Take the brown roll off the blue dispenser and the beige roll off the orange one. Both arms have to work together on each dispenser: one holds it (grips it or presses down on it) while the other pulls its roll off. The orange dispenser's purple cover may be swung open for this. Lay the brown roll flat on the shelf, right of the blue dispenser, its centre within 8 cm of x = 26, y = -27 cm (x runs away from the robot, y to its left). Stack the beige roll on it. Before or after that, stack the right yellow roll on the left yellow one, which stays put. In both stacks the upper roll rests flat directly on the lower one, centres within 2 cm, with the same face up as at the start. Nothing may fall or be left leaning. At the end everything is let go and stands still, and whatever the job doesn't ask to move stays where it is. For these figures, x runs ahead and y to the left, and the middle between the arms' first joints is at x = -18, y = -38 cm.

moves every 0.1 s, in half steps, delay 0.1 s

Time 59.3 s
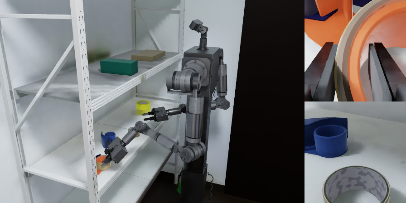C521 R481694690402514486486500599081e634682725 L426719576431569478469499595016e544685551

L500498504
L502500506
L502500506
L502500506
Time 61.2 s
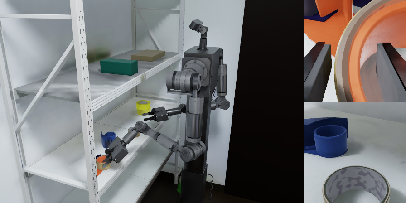C521 R481694690402514486486500599081e634682725 L427720578432569477467500594038e544686553

hold
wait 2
L503488501
L505476502
L508472503
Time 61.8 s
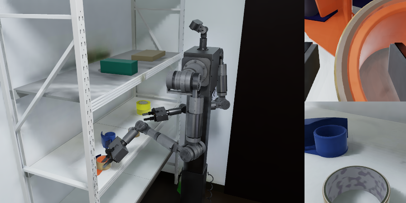C521 R481694690402514486486500599081e634682725 L428719578432569476467500594038e544686553

L506474504
L506474504
L506472504
L506472504
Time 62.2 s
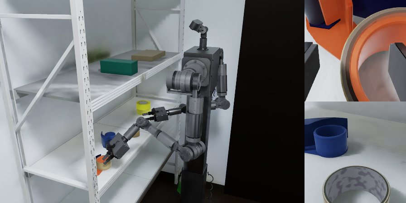C521 R481694690402514486486500599081e634682725 L429713578432569476467500594038e544686554

L504472505
L503484501
L500494500
hold
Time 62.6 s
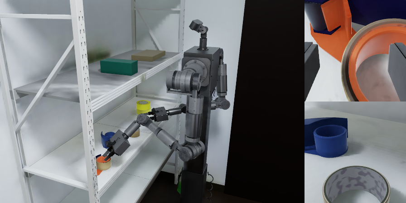C521 R481694690402514486486500599081e634682725 L430710579432569477467499595038e543686554

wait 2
L498500501501502502500e506500498
L497500497503508503500e524496490
L494496491506516509500e546492479
L495488483505522513500e568486470
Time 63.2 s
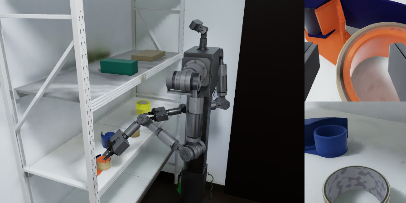C521 R481694690402514486486500599081e634682725 L428708579428567483474496597038e548685552

L500480472502526516500e579480466
L501466465500524522500e585474464
L507456458499522524500e581470465
L510452459498518522500e572470469
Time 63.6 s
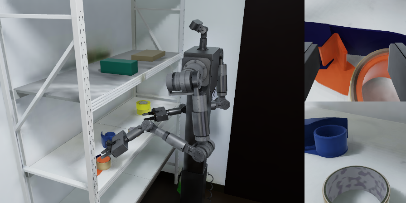C521 R481694690402514486486500599081e634682725 L427702575417556497492493599038e560682547

L511458463496512517500e555474476
L508472477496508510500e533484487
L504490490e515492494
hold
